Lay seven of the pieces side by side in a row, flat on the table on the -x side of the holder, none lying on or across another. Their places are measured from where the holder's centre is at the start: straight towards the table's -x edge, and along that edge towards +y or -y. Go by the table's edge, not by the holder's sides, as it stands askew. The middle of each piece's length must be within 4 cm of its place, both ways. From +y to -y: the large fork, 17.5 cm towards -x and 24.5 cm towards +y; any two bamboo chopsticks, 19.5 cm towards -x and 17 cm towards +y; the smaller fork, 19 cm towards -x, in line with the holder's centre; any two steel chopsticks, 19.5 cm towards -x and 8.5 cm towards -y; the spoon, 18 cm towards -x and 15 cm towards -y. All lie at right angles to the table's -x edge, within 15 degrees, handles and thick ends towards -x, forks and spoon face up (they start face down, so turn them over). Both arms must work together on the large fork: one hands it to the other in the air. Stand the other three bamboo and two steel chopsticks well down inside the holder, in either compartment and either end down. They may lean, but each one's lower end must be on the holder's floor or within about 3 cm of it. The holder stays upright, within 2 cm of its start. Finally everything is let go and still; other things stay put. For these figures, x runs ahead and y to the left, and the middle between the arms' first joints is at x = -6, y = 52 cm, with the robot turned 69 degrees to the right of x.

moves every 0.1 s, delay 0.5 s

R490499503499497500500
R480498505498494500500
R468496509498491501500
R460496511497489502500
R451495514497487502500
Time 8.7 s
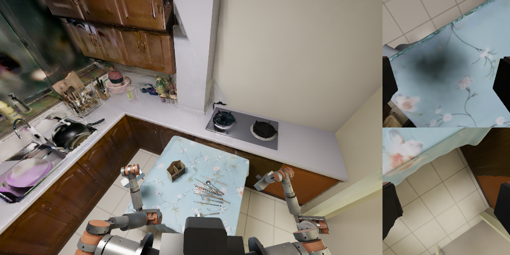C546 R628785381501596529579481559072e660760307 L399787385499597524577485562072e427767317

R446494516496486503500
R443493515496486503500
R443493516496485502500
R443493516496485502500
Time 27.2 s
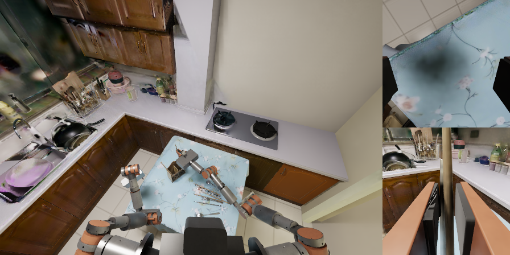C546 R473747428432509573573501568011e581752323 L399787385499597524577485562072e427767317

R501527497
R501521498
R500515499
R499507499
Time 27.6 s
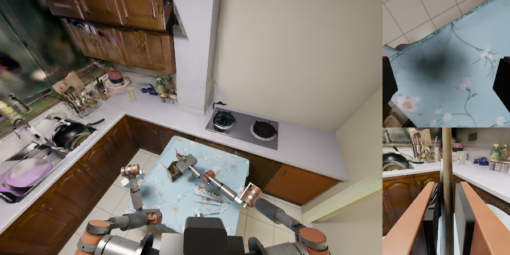C546 R473766430432504574574501568011e583746331 L399787385499597524577485562072e427767317

hold
R500499500500500500516
R500500500500500500516
R500500500500500500505
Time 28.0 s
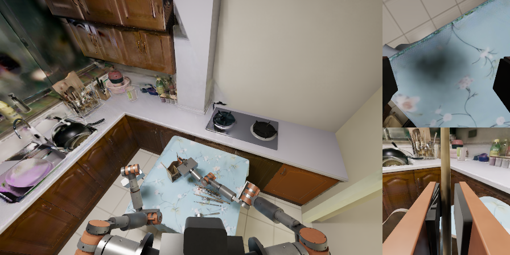C546 R474776429432504574574501568009e581743332 L399787385499597524577485562072e427767317

hold
hold
hold
hold
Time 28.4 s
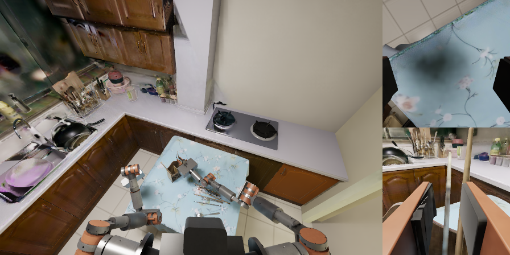C546 R473777429432504573574501568022e580743332 L399787385499597524577485562072e427767317

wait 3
R508500492
R515500485
R527508476497500497500
R534509470495499494500
R536519471488496485518
R533530474482493475518
R530527479481493474505
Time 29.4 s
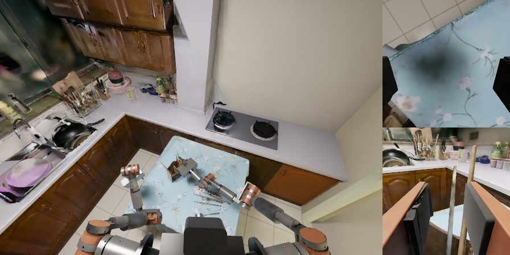C546 R474774427432503573573499568024e584747329 L399787385499597524577485562072e427767317

R528526482482493473500
R526524483482492472500
R525522484482492472500
R524522484482492473500
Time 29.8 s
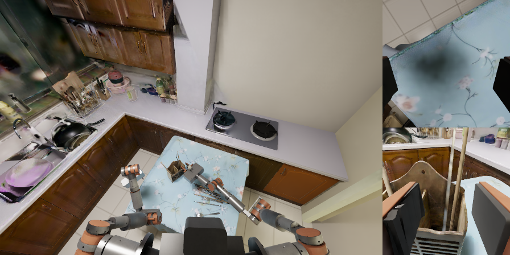C546 R486783414431527567569497572040e596763317 L399787385499597524577485562072e427767317

R523521484483492473500
R520519485485492476500
R517517487486493479500
R512522491490496485500
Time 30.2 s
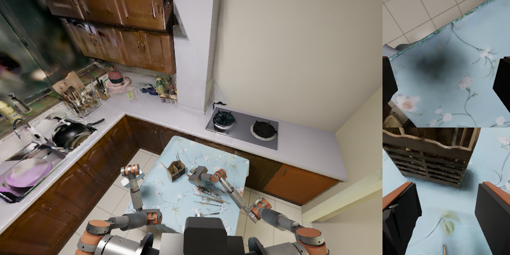C546 R498795404445571544557494582042e594760321 L399787385499597524577485562072e427767317

R506525495494497491500
R503523497497499496500
R501517499
R500509499
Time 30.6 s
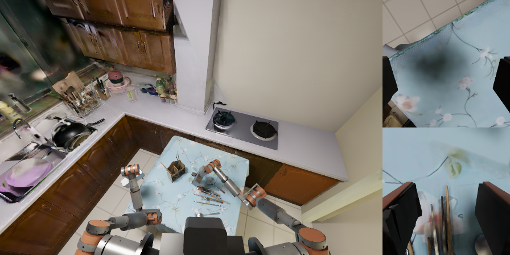C546 R509806396473595516546498589042e586746333 L399787385499597524577485562072e427767317

R500502499
Re500496503
hold
hold
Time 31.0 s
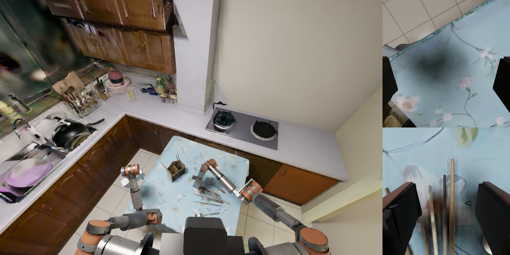C546 R512816394484599507543500590042e579738336 L399787385499597524577485562072e427767317

hold
hold
hold
R500505501500500500481
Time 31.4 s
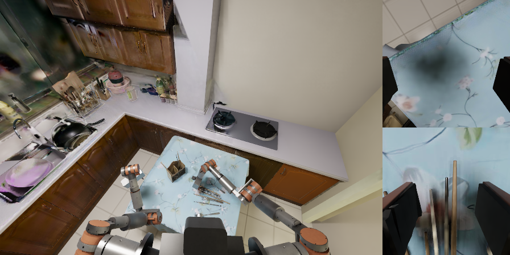C546 R511817394484598507542500591042e579738336 L399787385499597524577485562072e427767317

R500509502500500500481
R501514502500500499493
R500516502
R500514500
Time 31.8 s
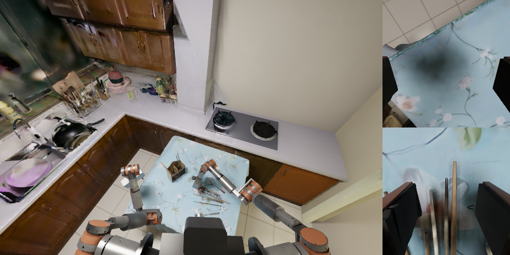C546 R511817394484598507542500591042e579738336 L399787385499597524577485562072e427767317

R500512499
R500510500
R499508499
R499505500
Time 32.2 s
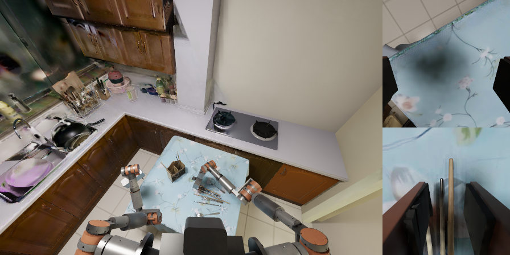C546 R512822395485599507543500590025e578736336 L399787385499597524577485562072e427767317

R500503500
R500502500
R500502500
R500502500499501500483
